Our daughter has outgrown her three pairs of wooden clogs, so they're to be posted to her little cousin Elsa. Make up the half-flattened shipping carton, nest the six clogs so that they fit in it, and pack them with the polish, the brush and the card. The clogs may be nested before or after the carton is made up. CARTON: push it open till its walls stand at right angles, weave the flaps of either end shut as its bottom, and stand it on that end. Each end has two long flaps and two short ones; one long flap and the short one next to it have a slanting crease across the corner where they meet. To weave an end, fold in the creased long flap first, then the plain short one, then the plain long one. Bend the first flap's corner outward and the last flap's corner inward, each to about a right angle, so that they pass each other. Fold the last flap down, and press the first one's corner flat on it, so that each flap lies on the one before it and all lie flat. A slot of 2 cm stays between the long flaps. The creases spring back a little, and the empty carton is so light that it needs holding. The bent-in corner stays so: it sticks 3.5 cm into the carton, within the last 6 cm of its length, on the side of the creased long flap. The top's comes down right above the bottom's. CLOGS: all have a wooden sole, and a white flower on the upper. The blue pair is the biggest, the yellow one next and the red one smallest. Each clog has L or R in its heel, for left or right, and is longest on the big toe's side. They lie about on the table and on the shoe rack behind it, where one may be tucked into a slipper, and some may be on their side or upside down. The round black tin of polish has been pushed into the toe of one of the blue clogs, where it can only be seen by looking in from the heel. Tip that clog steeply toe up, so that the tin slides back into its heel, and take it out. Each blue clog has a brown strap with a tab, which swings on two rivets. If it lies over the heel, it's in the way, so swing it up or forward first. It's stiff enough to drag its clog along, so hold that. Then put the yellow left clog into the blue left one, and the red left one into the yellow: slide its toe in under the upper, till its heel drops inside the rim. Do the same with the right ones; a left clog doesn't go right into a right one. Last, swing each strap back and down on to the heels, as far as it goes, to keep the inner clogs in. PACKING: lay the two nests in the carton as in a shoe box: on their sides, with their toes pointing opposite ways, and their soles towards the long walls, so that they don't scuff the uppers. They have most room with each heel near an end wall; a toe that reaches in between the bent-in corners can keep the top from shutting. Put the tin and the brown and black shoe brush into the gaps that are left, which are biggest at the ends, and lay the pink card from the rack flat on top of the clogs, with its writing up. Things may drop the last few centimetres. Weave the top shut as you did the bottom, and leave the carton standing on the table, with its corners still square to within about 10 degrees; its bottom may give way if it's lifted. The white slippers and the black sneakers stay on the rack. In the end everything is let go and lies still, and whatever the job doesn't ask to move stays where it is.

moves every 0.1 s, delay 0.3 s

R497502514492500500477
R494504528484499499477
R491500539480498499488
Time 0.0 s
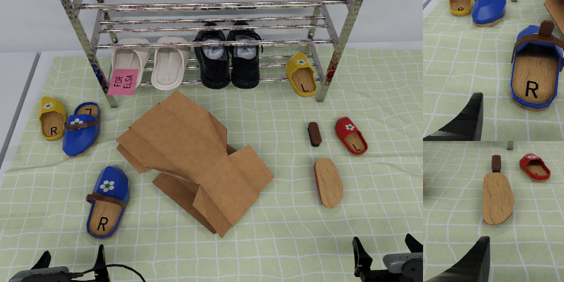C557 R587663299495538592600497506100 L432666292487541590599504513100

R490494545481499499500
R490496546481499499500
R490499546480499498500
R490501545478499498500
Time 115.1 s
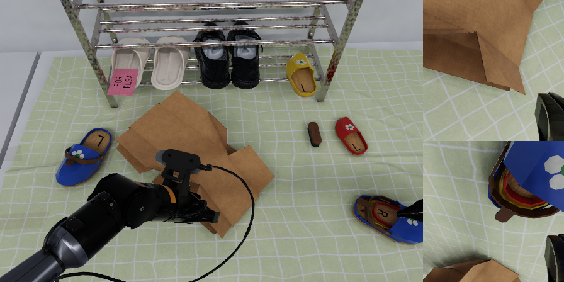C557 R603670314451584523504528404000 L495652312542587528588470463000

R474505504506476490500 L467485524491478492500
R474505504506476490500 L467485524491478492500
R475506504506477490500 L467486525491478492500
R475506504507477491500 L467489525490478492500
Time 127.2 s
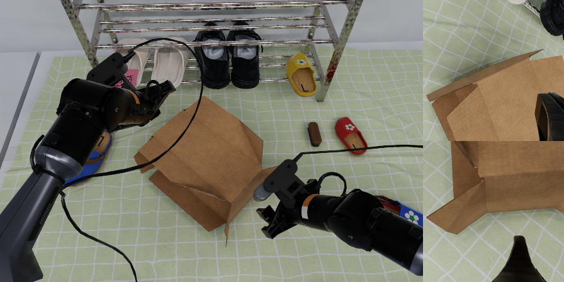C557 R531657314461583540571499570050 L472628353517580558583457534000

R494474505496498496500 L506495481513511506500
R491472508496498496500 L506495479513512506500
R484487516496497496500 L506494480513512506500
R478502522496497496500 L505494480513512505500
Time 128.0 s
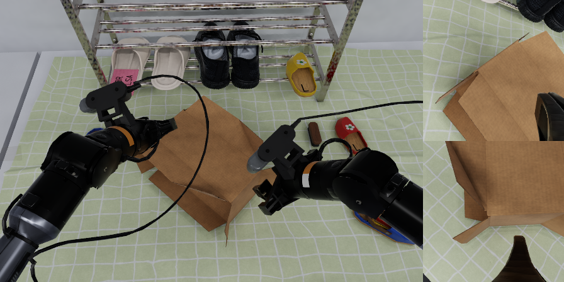C557 R525638319462584538568499573050 L474628341522569569592462508000

R474511529497498497500 L506495480512512505500
R481512521497498497500 L506495485510509504500
R481512521496498497500 L506495485510509504500
R479511524496498497500 L506495483511510504500
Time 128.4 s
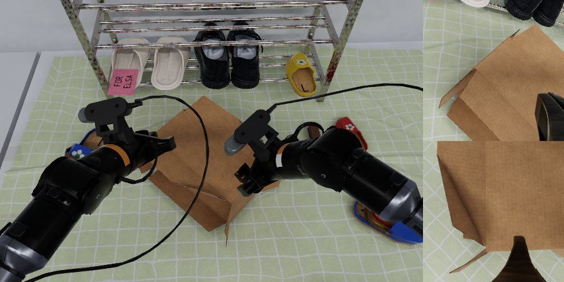C557 R517639327462585536568499574050 L474627336526563573594467495000

R474512529497498498500 L505496479513512505500
R482512521497499498500 L505496484511509504500
R482512521497499497500 L505495484510509504500
R479511524496499497500 L506495482511510504500
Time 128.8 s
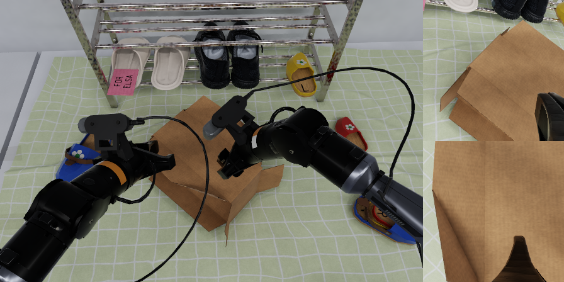C557 R508641336462586535566499575050 L475627331530558576595472484000

R474512529497498497500 L505496479512512505500
R482513521497498497500 L505496484510509504500
R493512510497499497500 L506497479512511504500
R500509502497499498500 L507497474514513505500
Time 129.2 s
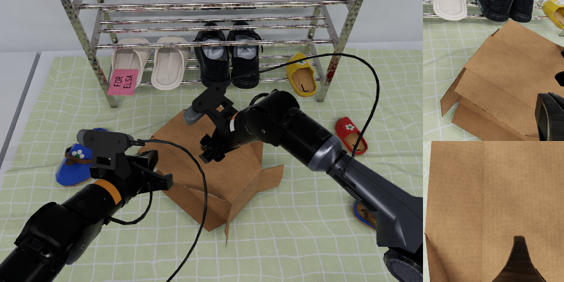C557 R500642344463586534566499575050 L475626325534552578594480473000

R502506499497499498500 L506501470518515506500
R503506499 L506504470518516506500
R503507499498499498500 L505505480514511503500
R503508500 L504504490509506500500
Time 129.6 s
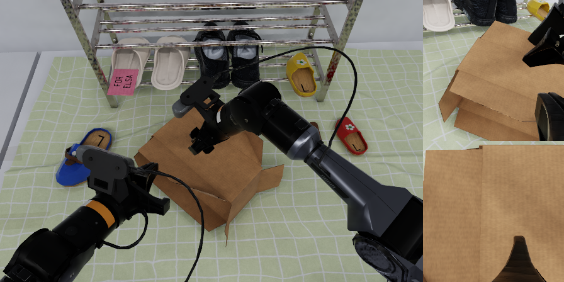C557 R496644348463587533565499576050 L476627318540545580591490460000

R502507500 L503502496505503498500
R502506499 L502502498504501498500
R501504499 L501515499503501498500
R501502499 L500528499503500499500
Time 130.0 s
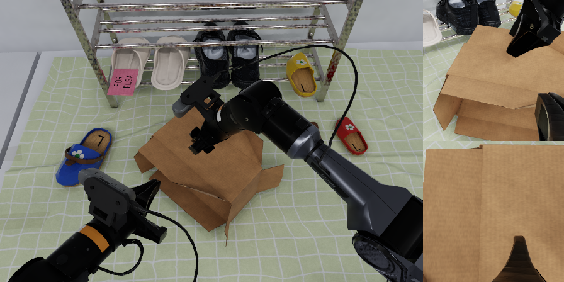C557 R496644348464587532565499576050 L477629313547538580586500450000

L501538499
L501540499
L503540500501501499500
L503537500
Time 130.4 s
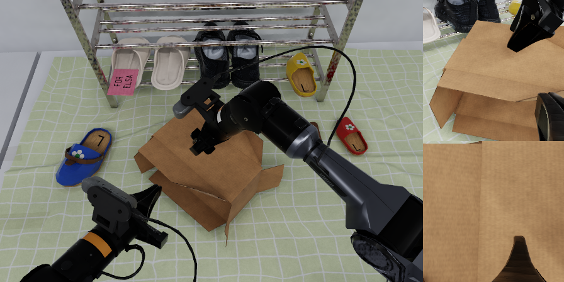C557 R497645348464588531565499576050 L477635312547536581586500450000

L504532499500502500500
L503519499
L502516499
R499498500 L502515499
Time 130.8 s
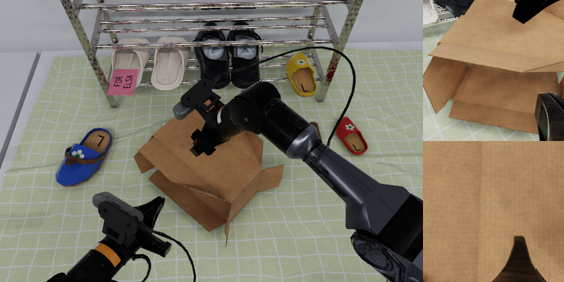C557 R497646348465588531565499576050 L477649312547536580586500449000

L501516499
L501514500
L501511499
L501510499500501500500
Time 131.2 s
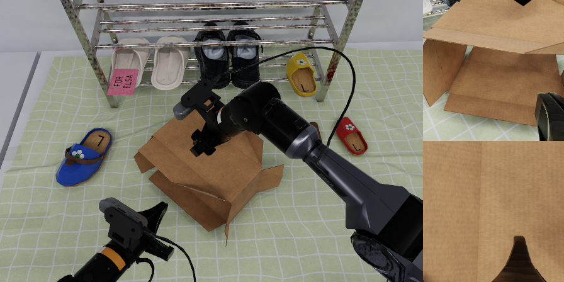C557 R497646348465588531565499576050 L478654312548537580586500449000

L501510499
L501511498
L500510498
L500507498
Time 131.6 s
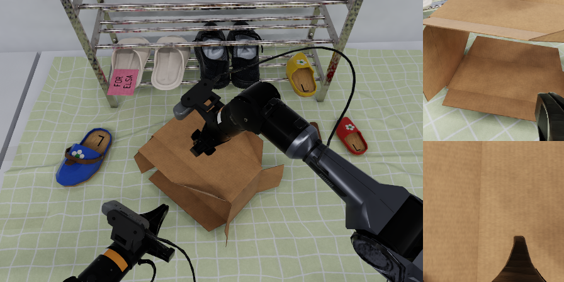C557 R497646348465588531565499576050 L478658312548537580586500449000

L500503499
L500502499
L500502498
L500502498
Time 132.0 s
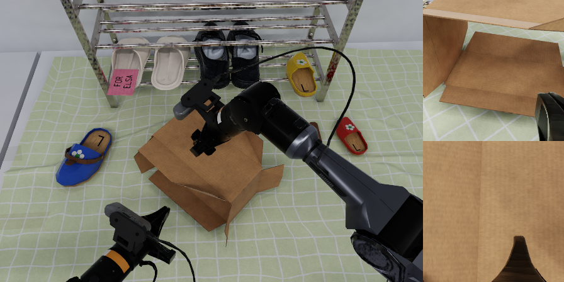C557 R497646348465588531565499576050 L478660312548537579586500448000

L500502498
hold
hold
hold
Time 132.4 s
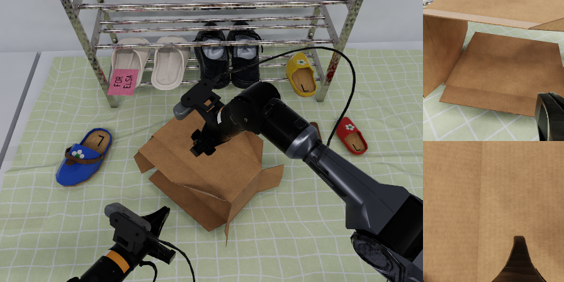C557 R497646348465588531565499576050 L478660312548537580586500448000

hold
hold
R499509499498501499500
R498518499497502498500
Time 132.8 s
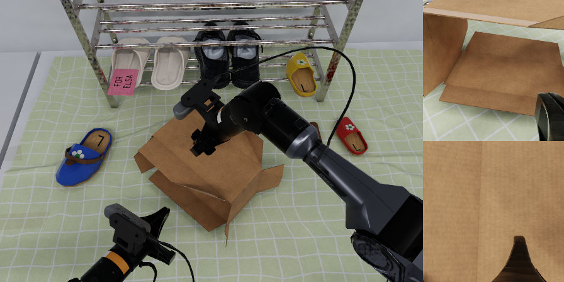C557 R497646348465588531565499576050 L478661312548536580586500448000

R497526498496502497500
R496534497495502496500
R499536494494501495500
R503533493493500494500
R507529492493500493500
R508528491493500493500
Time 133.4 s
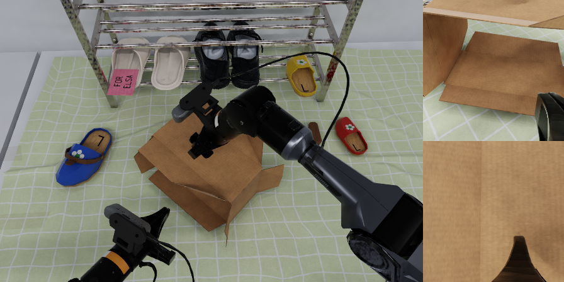C557 R496651348466590529566501575050 L478661312548536580586500448000

R510529489492500492500
R511533487491500491500
R512534487491500491500
R512536486490500491500
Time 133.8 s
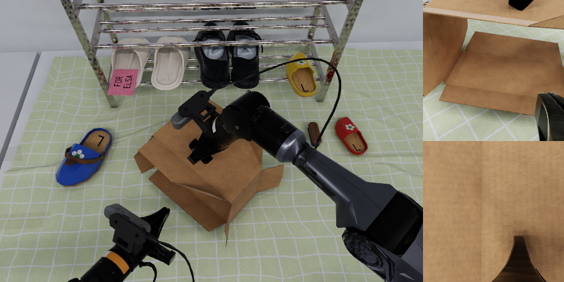C557 R496655347468591526566501575050 L478661312548536580586500448000

R513539485489500490500
R514541484489499489500
R515543483488499489500
R515543483488500489500
R517543481488500488500
R519542479488500488500
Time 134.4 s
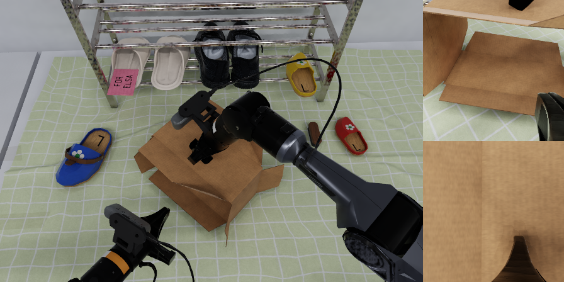C557 R496655347468591527566501575050 L478661312548536580586500448000

R518542480487500488500
R516542481488500489500
R515542483488500489500
R515542483488500489500
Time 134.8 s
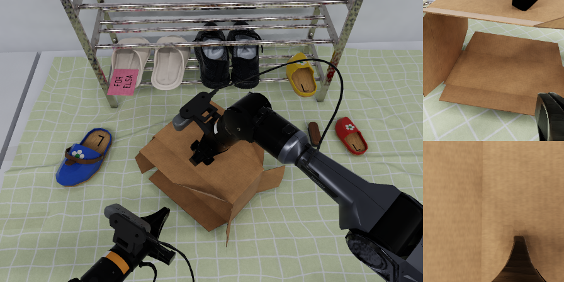C557 R497655346469591526566501575050 L478661312548536580586500448000

R514542483488500489500
R514542483488500489500
R514542483488500489500
R514542483488500489500
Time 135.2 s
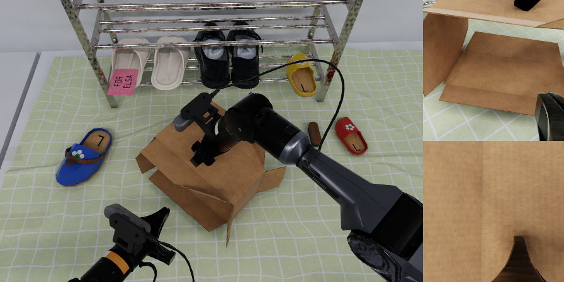C557 R497655346469591526566501575050 L478661312548536580586500448000

R514542483488500489500
R514542483488500489500 L513493496501504499500
R514542483488500489500 L526486493502509498500
R514542483488500489500 L532483492502511498500
R514542483488500489500 L537480493503512498500
R514542483488500489500 L540480493504513498500
R514542483488500489500 L534482495503511498500
R514542483488500489500 L528485505503506499500
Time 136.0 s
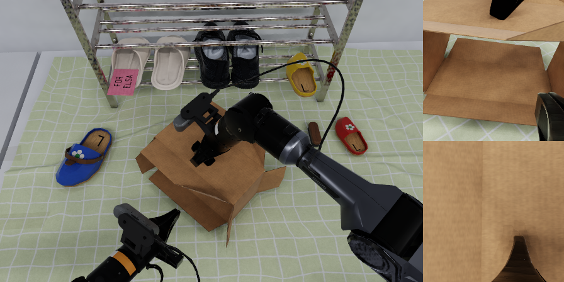C557 R497655346469591526566501575050 L485658310556535576581499441000

R514542483488500489500 L526486513502504499500
R514542483488500489500 L522484519503501499500
R514542483488500489500 L518481522504499498500
R514542483488500489500 L513485519503499498500
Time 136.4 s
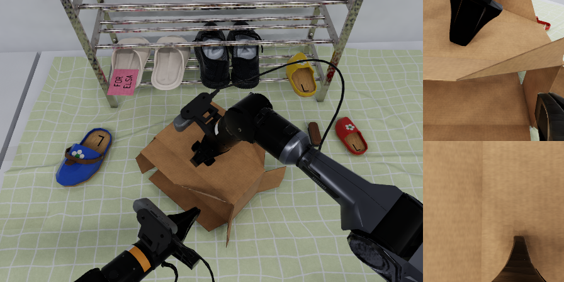C557 R497655346469591526566501575050 L495654310563532570575499433000

R514542483488500489500 L510489517
R514542483488500489500 L508493517502499499500
R514542483488500489500 L507494517501498500500
R514542483488500489500 L506497517
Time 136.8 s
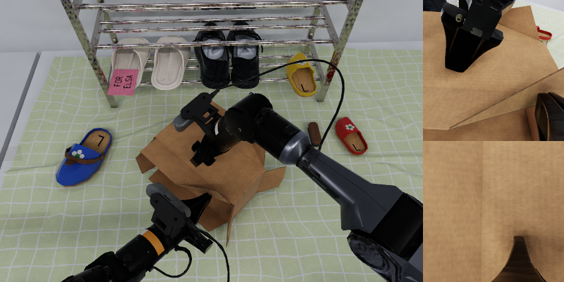C557 R497655346469591526566501575050 L500650316563530571575499434000

R514542483488500489500 L504500518500497501500
R514542483488500489500 L501501514
R514542483488500489500 L499501509
R514542483488500489500 L488501494
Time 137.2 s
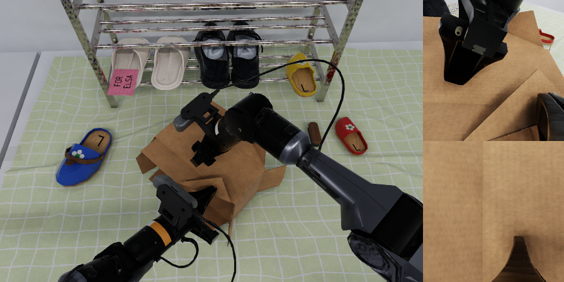C557 R498655346469591527566501575050 L503650320563530572575499434000

R514542483488500489500 L478501482501499500500
R514542483488500489500 L474502477
R514542483488500490500 L484505470500503501500
R514542483488500489500 L496505465500508501500
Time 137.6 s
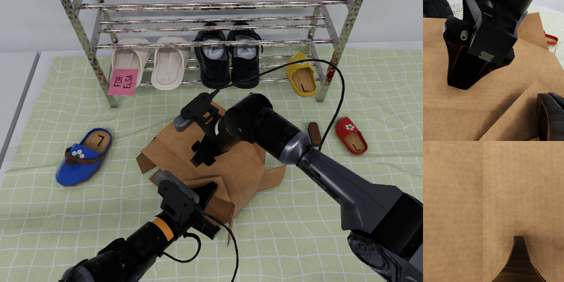C557 R498655346469591527566501575050 L502650321562530572576499435000

R514542483488500489500 L502505466500509501500
R514542484488500489500 L511510464499512502500
R513542484488500489500 L518513464498513503500
R513542483488500489500 L518511469498512503500
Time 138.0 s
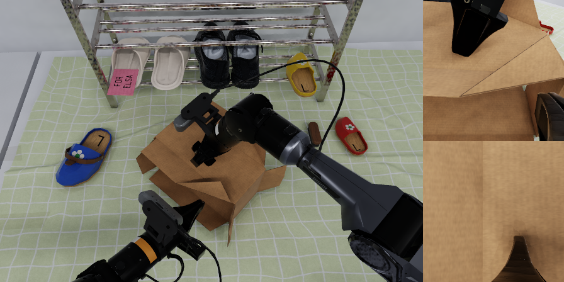C557 R498655346469591527566501575050 L497653311564532570574499433000

R513542483488500489500 L524513477497511504500
R513542483488500489500 L530517483496510506500
R513542483488500489500 L531517487496510506500
R513542483488500489500 L531512503497506505500
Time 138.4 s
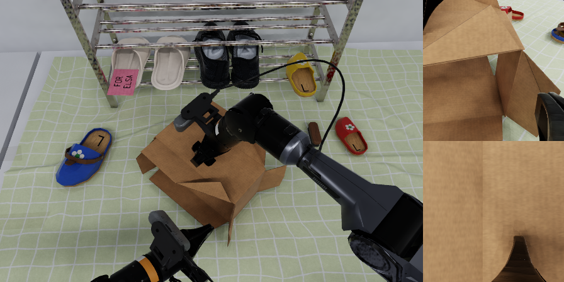C557 R498655346469591527566501575050 L502657301572535560565499424000

R513542483488500489500 L531511516498502505500
R513542483488500489500 L523506514499501503500
R513542483488500489500 L512502508
R513542483488500489500 L497499506500498500500
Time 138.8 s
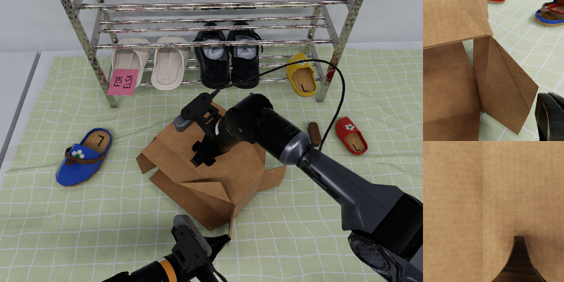C557 R498655346469591527566501575050 L511664299573543552559499419000

R513542483488500489500 L487498508501496500500
R513542484488500489500 L479497511501493500500
R513542483488500489500 L472496513501492500500
R513542483488500489500 L472496516501491500500
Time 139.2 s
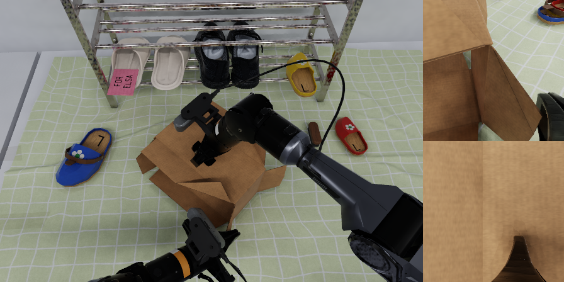C557 R498655346469591527566501575050 L514666302572545552559499419000

R513542483488500489500 L474498518501491500500
R513542483488500489500 L481501517500492501500
R513542483488500489500 L487502515499494502500
R513542483488500489500 L493503514499495501500
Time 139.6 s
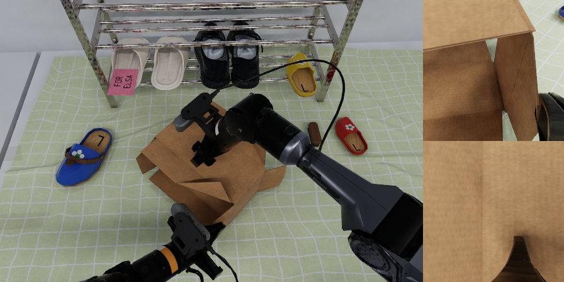C557 R498655346469591527566501575050 L506666306567545559566499425000

R513542483488500489500 L496505514499496502500
R513542484488500489500 L498504511
R513542483488500489500 L499501507
R513542483488500489500 L490494502502497499500
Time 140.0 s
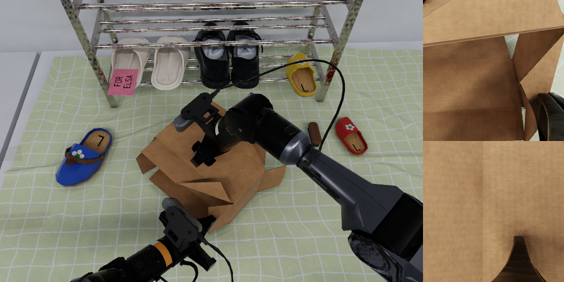C557 R498655346469591527566501575050 L502667310563547562571499429000

R513542483488500489500 L480488497504496497500
R513542483488500489500 L477479484506499494500
R513542483488500489500 L480471474509502492500
R513542483488500489500 L486467465510506490500
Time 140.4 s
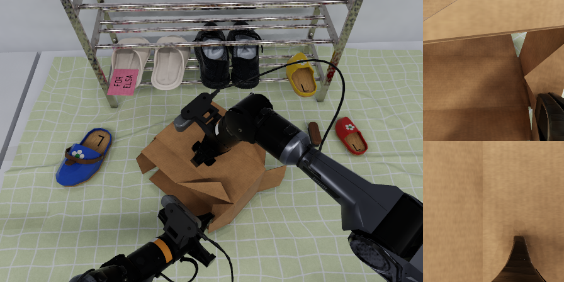C557 R498655346469591527566501575050 L500667311561547563572499431000

R513542484488500489500 L490467462511508489500
R513542483488500489500 L496477472508506492500
R513542483488500489500 L499487485504504496500
R513542483488500489500 L500492495502502498500
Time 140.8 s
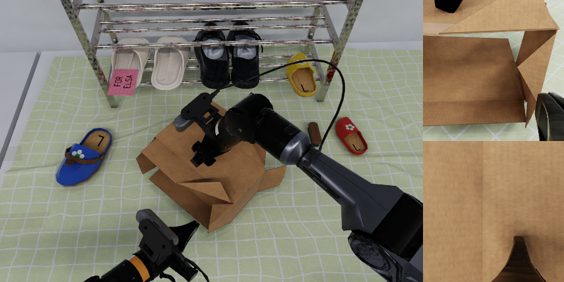C557 R498655346469591527566501575050 L493660303565537566572499430000

R513542483488500489500 L501494498
R513542484488500489500 L501496498
R513542483488500489500 L500497499
R513542483488500489500 L499497500
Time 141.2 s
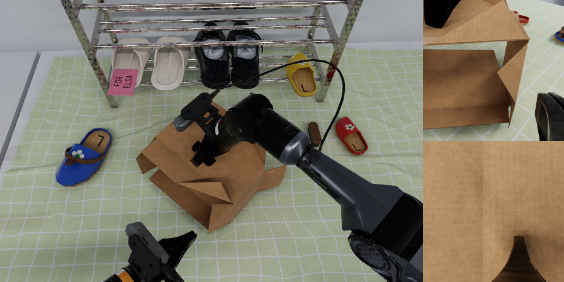C557 R498655346469591527566501575050 L493656298570531565568498427000

R513542483488500489500
R513542483488500489500
R513542483488500489500
R513542483488500489500
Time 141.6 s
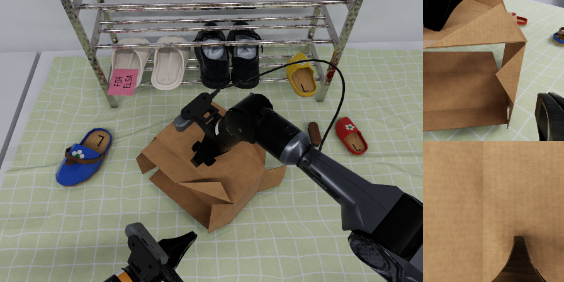C557 R498655346469591527566501575050 L493655297570530565568499427000

R513542483488500489500
R513542483488500489500 L506493513501497500500
R513542484488500489500 L512488526501495500500
R513542483488500489500 L511487525502496500500
R513542483488500489500 L512491525501496500500
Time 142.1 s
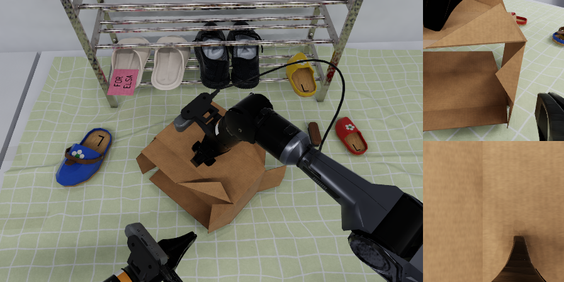C557 R498655346469591527566501575050 L493655297570530565568499427000

R513542483488500489500 L513493526501496501500
R513542484488500489500 L516492526
R513542483488500489500 L517491524
R513542483488500489500 L513493521501498500500
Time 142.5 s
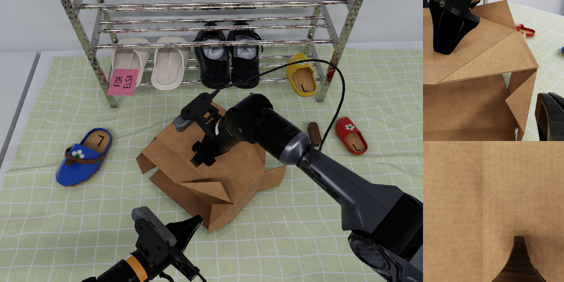C557 R498655346469591527566501575050 L497650305568528568571499430000

R513542483488500489500 L510496519
R513542483488500489500 L507498519500498500500
R513542483488500489500 L507498519501498500500
R513542483488500489500 L507501517500498500500
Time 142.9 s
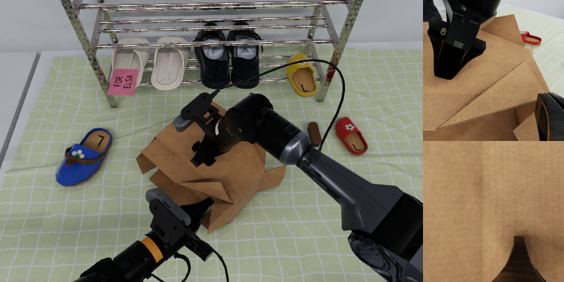C557 R498655346469591527566501575050 L502647312566527570573499431000

R513542483488500489500 L506503516500498501500
R513542483488500489500 L505505516499497501500
R513542483488500489500 L504507516499498502500
R513542483488500489500 L502506512
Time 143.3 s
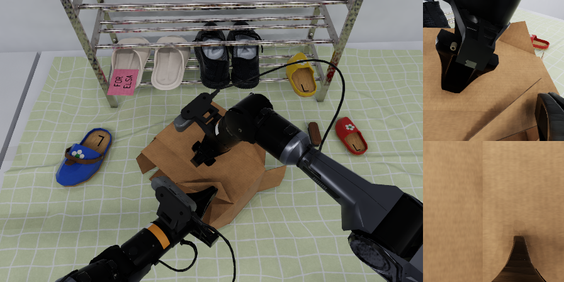C557 R498655346469591527566501575050 L503647318564527571574500433000

R513542483488500489500 L501505508
R513542483488500489500 L491504493
R513542483488500489500 L481505480500499500500
R513542483488500489500 L480505478
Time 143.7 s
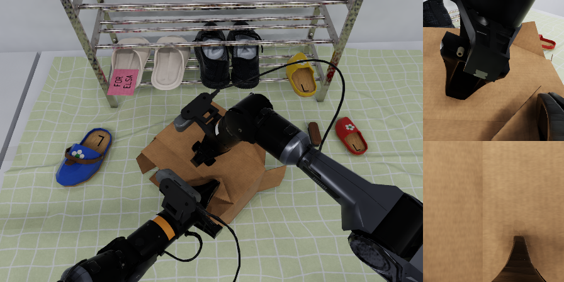C557 R498655346469591527566501575050 L504648322563528572575500434000

R513542483488500489500 L487508472499503501500
R513542484488500489500 L496510466499507501500
R513542483488500489500 L500511470499507501500
R513542483488500489500 L507514467498509502500
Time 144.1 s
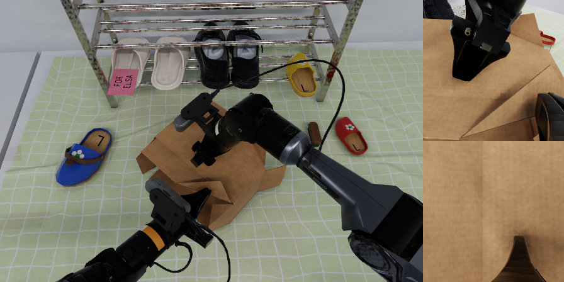C557 R498655346469591527566501575050 L499648317562529573576499435000

R513542483488500489500 L512516465498511502500
R513542483488500489500 L512513470499510502500
R513542484488500489500 L515520479496509505500
R513542483488500489500 L521525485495508507500
